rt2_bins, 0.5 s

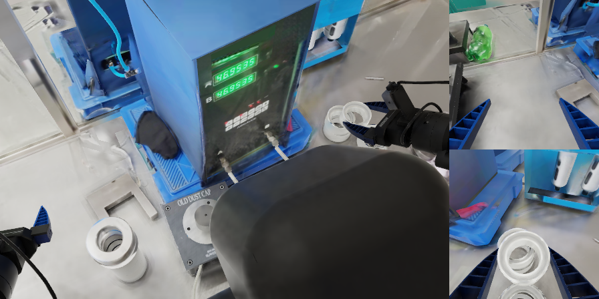R 375 -461 86, 80 29 -52, 35 -94 0, 69. L 444 321 171, 80 -21 -57, -25 -97 0, 102. Camera 15 81 955, 43 -22 -88, -45 -89 0

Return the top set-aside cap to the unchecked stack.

0 128 128 144 128 128 128 184 128 128 128 128 128 128 0
